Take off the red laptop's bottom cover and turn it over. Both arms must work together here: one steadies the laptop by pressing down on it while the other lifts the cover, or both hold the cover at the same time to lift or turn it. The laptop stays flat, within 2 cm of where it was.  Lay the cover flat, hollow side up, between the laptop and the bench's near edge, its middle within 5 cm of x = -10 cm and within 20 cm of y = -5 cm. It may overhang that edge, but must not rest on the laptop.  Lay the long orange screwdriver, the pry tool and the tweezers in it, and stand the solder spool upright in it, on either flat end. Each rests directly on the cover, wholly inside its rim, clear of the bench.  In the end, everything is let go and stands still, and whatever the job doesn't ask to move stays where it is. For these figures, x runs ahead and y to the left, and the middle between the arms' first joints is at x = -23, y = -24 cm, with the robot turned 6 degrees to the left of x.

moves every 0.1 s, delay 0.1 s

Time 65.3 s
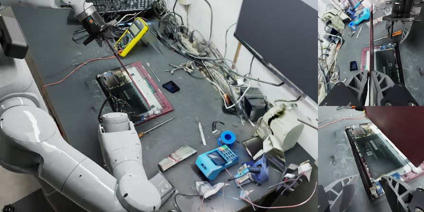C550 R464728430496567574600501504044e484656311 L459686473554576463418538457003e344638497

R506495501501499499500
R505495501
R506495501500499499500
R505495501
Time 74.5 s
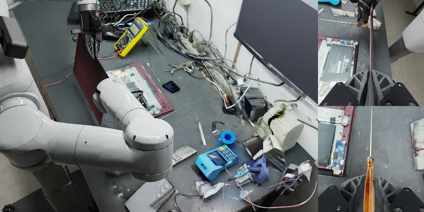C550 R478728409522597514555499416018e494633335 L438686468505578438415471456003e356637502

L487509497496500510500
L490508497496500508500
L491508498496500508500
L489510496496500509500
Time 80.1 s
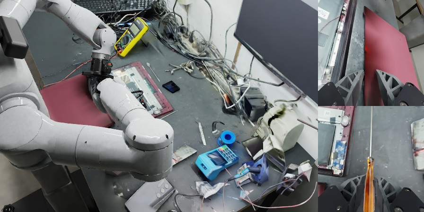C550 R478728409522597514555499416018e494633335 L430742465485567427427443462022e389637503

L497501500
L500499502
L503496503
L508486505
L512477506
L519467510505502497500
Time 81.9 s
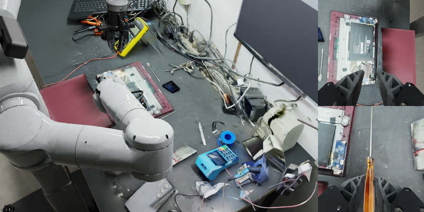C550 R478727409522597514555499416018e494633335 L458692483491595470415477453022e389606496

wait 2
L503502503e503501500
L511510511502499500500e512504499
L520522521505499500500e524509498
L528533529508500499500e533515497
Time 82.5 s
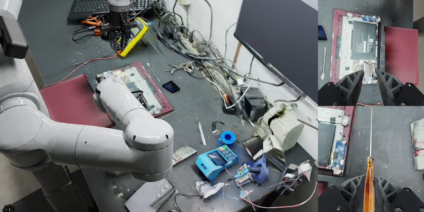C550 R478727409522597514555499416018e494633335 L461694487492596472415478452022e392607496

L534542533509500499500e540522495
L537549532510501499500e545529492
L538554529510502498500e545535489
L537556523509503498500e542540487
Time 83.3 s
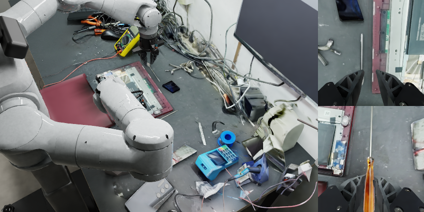C550 R478727409522597514555499416018e494633335 L490732507499600498411498455022e422631487

L509521497e510519491
L504509499e504509496
L502502499
hold
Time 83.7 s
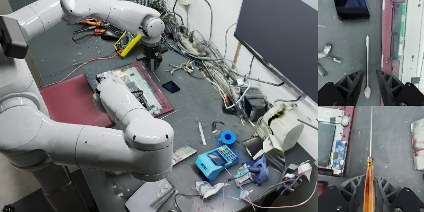C550 R478727409522597514555499416018e494633335 L493740507500600500410500456022e426639483

L500501498
L500501498
L500501498
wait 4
R498500506501497500490e500499504
R492499523504489499490e501497514
R483497543507478497490e501493529
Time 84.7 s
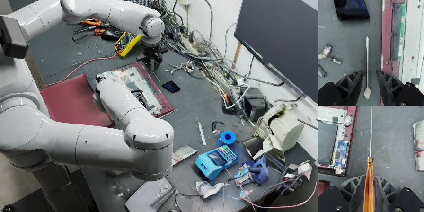C550 R477727412521596516559501419018e494632337 L493740506500600499410500457022e426639483

R469496555508469497490e500490543
R454497559508462497490e496487552
R441500554506456497490e490485559
R432504541502453497490e484484561
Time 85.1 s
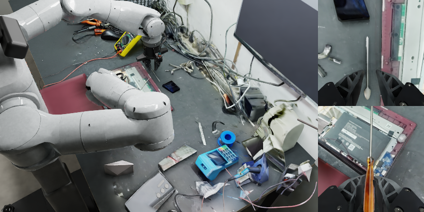C550 R461726434511592536590506457018e493629354 L493740506500600499410500457022e426639483

R430509525499454496490e478484561
R435513509496456495490e473485557
R445516495493460495490e471487549
R459516488492468494490e473490540
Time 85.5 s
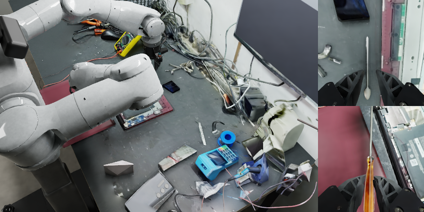C550 R432730443490593534597502523018e485623377 L493740506500600499410500457022e426639483

R473513487493477494490e477493530
R485508492495486497490e485496518
R497504498498495499490e494498507
R502501501
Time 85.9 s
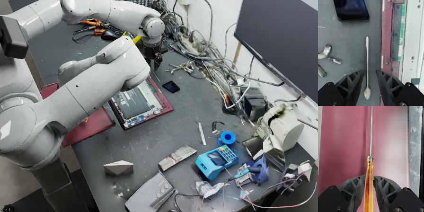C550 R422734439486597522587501550018e478620388 L493740506500600499410500457022e426639483

hold
hold
hold
R500512501
R500524501501499499490
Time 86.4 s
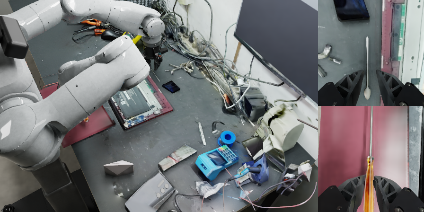C550 R422735439487597522587500550018e477620389 L493740506500600499410500457022e426639483

R498522498
R498514498
R499506500500500500514
R499503499500501500514
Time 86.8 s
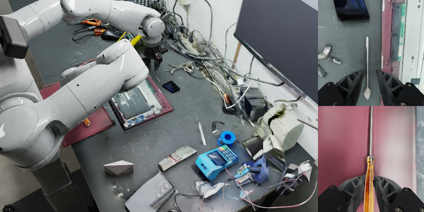C550 R422742439487597523586499551019e477625391 L493740506500600499410500457022e426639483

R499501500500500500511
hold
hold
hold
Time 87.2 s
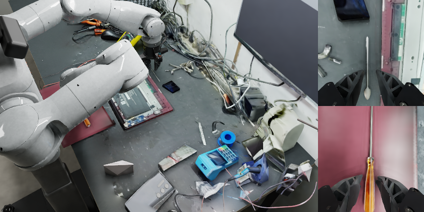C550 R422742439487596523586499551031e477625391 L493740506500600499410500457022e426639483

hold
R501491499
R501480499500501500500
R509471500500505499500
R517468499499508498500
R524465498499510497500
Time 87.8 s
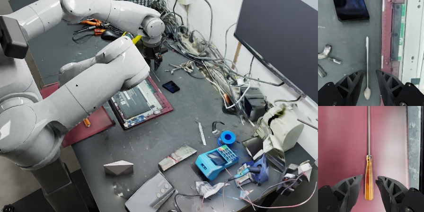C550 R424734438489597522589499546031e478619388 L493740506500600499410500457022e426639483

R527462498500512496500
R529462498500512495500
R529462498500512495500
R517476500501507497500
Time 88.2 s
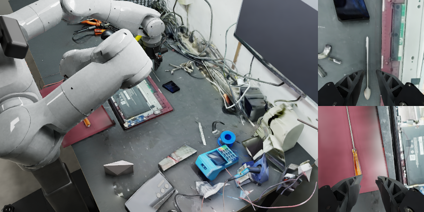C550 R435720436498598520595496530031e479609380 L493740506500600499410500457022e426639483

R505491502
hold
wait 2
R502500502e500500499
R510502511502503502500e502502498
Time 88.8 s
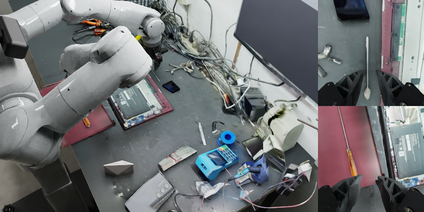C550 R438716436501598521596493526031e479605377 L493740506500600499410500457022e426639483

R522505521504506503500e505505497
R535508529505508504500e507509495
R548512532506508504500e509512494
R562515531507509503500e511514493
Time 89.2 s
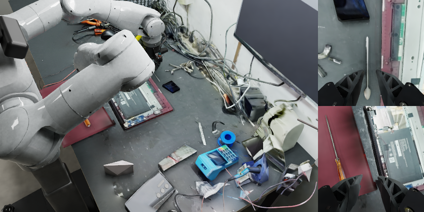C550 R448718445498596527598497520031e481607375 L493740506500600499410500457022e426639483

R574518524506509502500e512516492
R585521515505508501500e512518491
R593523502503506499500e512519490
R598524487500505497500e511519489
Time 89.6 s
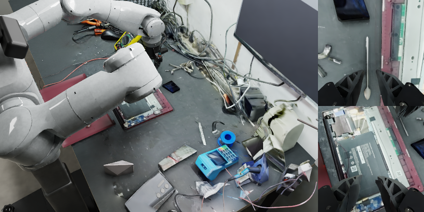C550 R479725454498593536599498510031e485613372 L493740506500600499410500457022e426639483

R597524473498504496500e510519489
R592524460496502496500e509518489
R584522449493501496500e508517489
R574518443491501495500e507516489
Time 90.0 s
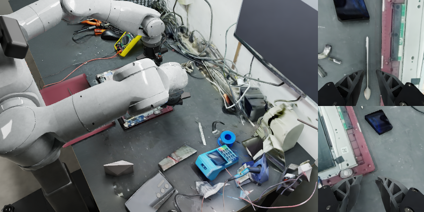C550 R516734442503594533599493509031e489620368 L493740506500600499410500457022e426639483

R562514444491500496500e506514490
R548511450492500498500e504512492
R535507460493500498500e503509494
R520504475496500498500e502505496
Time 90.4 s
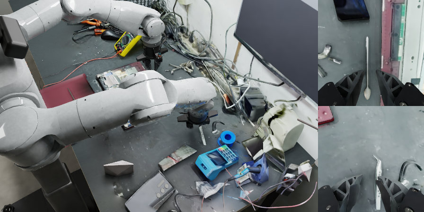C550 R539739420507598521599490511031e491625364 L493740506500600499410500457022e426639483

R508502490e501502499
R502501496
hold
hold
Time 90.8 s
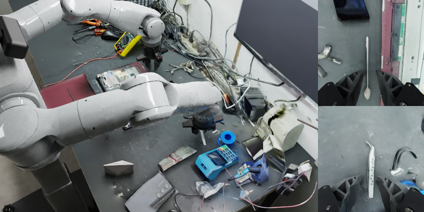C550 R542740416509598519599489511031e492626363 L493740506500600499410500457022e426639483

hold
L500501501
L500502502
L500502503
L500501502501500500500
L500501502
L500502503
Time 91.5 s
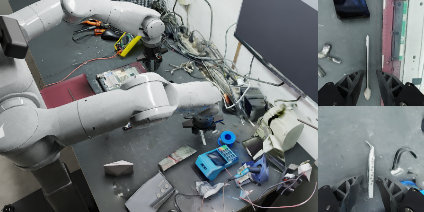C550 R542740416509598519599489511031e492626363 L493741507500600500410500456022e426640483

L500502504
L499502503
L499502503
L499502503
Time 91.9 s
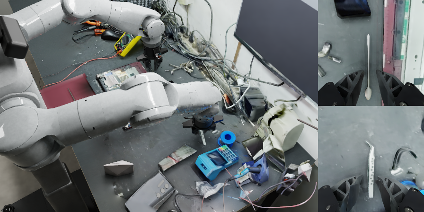C550 R542740416509598519599489511031e492626363 L493741507500600500410500456022e426640483

L499503503501499500500
L500502503
L500503503
L499503502
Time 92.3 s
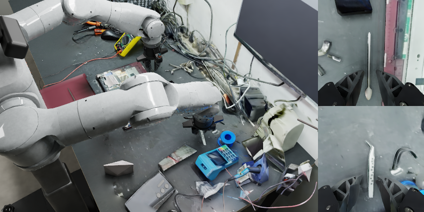C550 R542740416509598519599489511031e492626363 L493742508500600501410501456022e427641482

L499503501
L500503501
L500503501
L499502501
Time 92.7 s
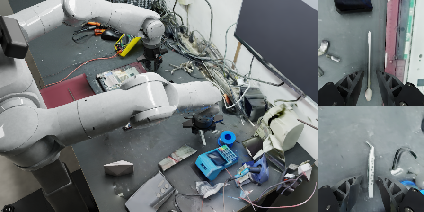C550 R542740416509598519599489511031e492626363 L493743508500600501410500456022e427642482

L500502501
L500503501
L500503502
L500500500
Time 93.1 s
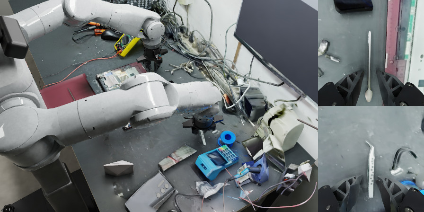C550 R542740416509598519599489511031e492626363 L493744509500600501410501456022e427642482

L500500500
hold
hold
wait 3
L500501500500500500477
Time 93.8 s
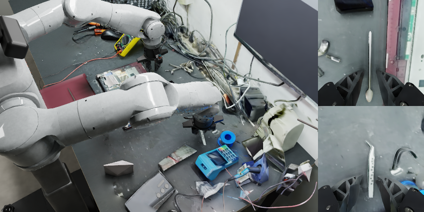C550 R542740416509598519599489511031e492626363 L493744509500600501410501456023e427643482

L500501500500500500477
L500501500500500500491
L500501500500500500495
L500501500500500500495
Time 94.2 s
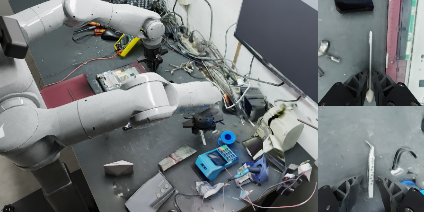C550 R542740416509598519599489511031e492626363 L493744509500600501410501456006e427642482

L499501500500500500495
L499490500
L498479499
L492468498
L484464495500498500495
L478462491
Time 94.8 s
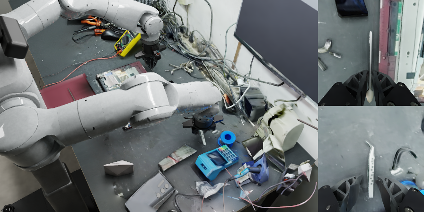C550 R542740416509598519599489511031e492626363 L490736507499600501411500455006e423634486

L476460489500498499495
L474459489
L474460489500499499495
L474460488500498499495
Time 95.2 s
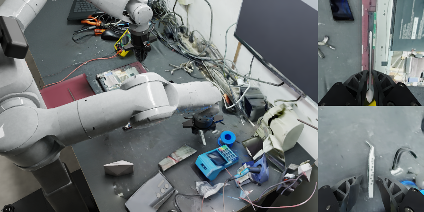C550 R542740416509598519599489511031e492626363 L479721503499600500412500452006e410619493

L473460488500498500495
L485475493
L497491499
L499498501
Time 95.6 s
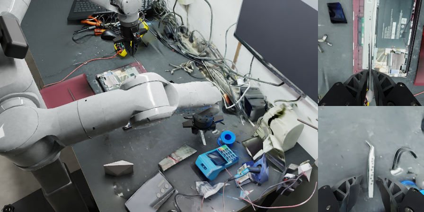C550 R542740416509598519599489511031e492626363 L471709499500600500413500450006e399611495

L500498501
L500498501
L500498501
hold
hold
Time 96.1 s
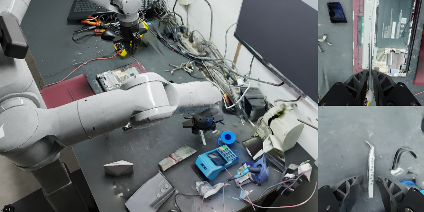C550 R542740416509598519599489511031e492626363 L471709500500600500413500450006e399610495

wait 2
L498503500e498499500
L491510498501502500495e496497500
L479520496503503500495e493493499
L467528492503504501495e490489499
L454532488503505502495e487487498
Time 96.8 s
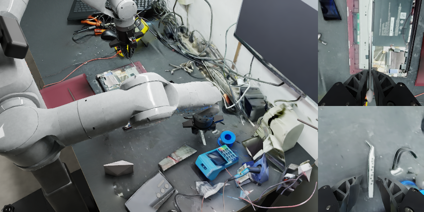C550 R542740416509598519599489511031e492626363 L466715499500600503412502453006e397608495

L444534483502504502495e485485497
L435533477e483485497
L430529472498500501495e482485496
L431522468496498501495e483486496
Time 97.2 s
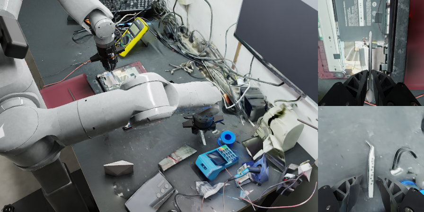C550 R542740416509598519599489511031e492626363 L443728492500600506410503456006e391603494

L437515467496496501495e484488496
L448509469497495500495e486491497
L460505474497496500495e489493497
L475502483498497501495e494496498
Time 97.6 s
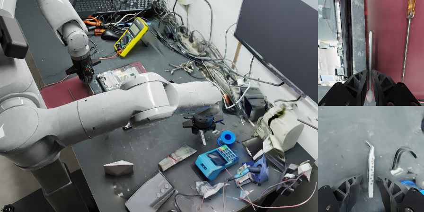C550 R542740416509598519599489511031e492626363 L420734480500600502413501452006e385598493

L490501493e498499499
hold
hold
hold
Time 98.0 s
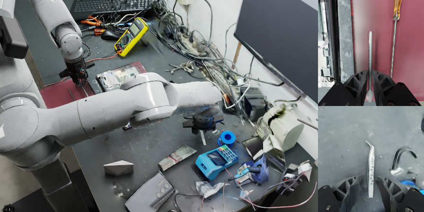C550 R542740416509598519599489511031e492626363 L416734477500600500413500450006e384598492

hold
L500506500
L500512500
L500515500
L501514500499501499495
L501511500
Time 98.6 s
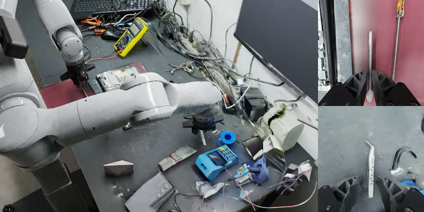C550 R542740416509598519599489511031e492626363 L415739477500600500414500450006e386601494

L501510499
L501506499500500500514
L501502499500500500514
L501500500500500500510
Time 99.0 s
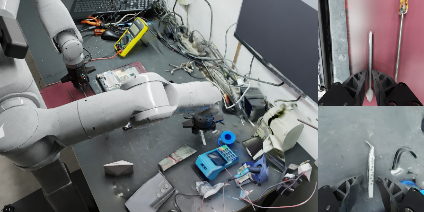C550 R542740416509598519599489511031e492626363 L415742477500600500413500450012e387604495

hold
hold
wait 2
L500488501
L500477502499500499500
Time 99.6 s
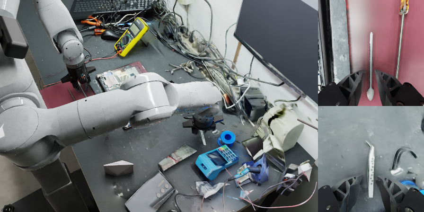C550 R542740416509598519599489511031e492626363 L415741477500600500413500450018e386603495

L502469515495499496500
L501466527492498494500
L502464539492496492500
L501463541491495491500
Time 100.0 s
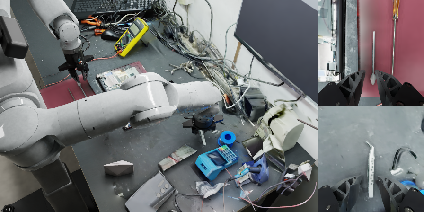C550 R542740416509598519599489511031e492626363 L416729482505599489414499449018e376594490

L500463544491495491500
L500464544491496492500
L500464543490495492500
L500464542490495491500
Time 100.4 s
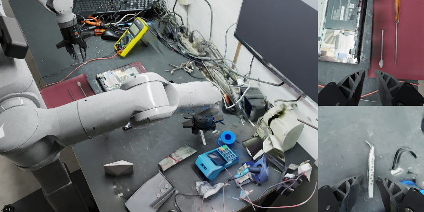C550 R542740416509598519599489511031e492626363 L416714497517595473416500445018e364590486

L500479527495497495500
L500494512
hold
hold
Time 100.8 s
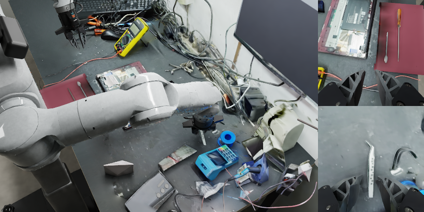C550 R542740416509598519599489511031e492626363 L416706506524592468418501442018e360591486

hold
R500502501
R501504502
R501504502
R500504504499499501500
R500504504
R500503503
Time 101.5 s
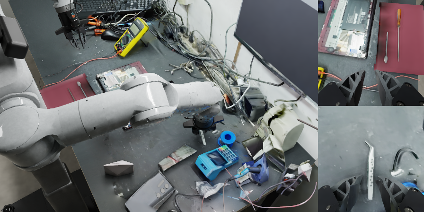C550 R543741417508598518599490511031e492628364 L416706506524592467418501442018e360591486

R500504502
R501504503
R500503503
R499503503
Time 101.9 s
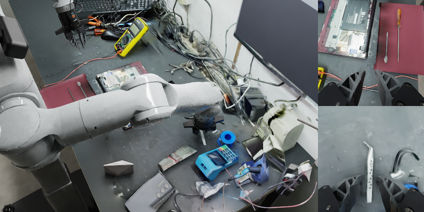C550 R543742417508598518599490511031e491630365 L416706506524592467418501442018e360591486

R499504503
R499505502
R500504502
R500504502
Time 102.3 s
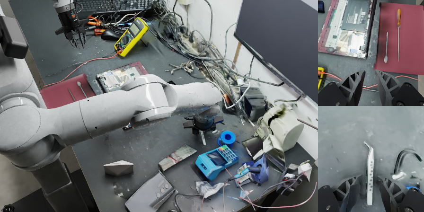C550 R543743417508598518599490511031e491631366 L416706506524592467418501442018e360591486

R499504502
R499505501
R500500500
R500500500
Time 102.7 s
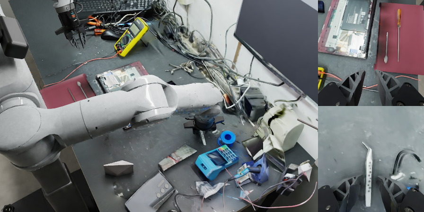C550 R544744418508598518599490511031e491631366 L416706506524592467418501442018e360591486

hold
hold
R500502500
R500503500
R500503500500500500469
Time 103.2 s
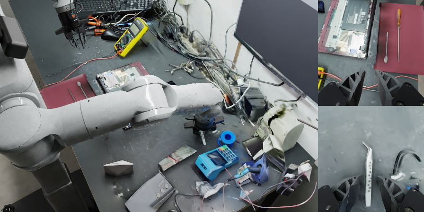C550 R544744418508598518599490511031e491632366 L416706506524592467418501442018e360591486

R499502500500500500469
R499501500500500500483
R499501499500500500487
R499501499500500500487
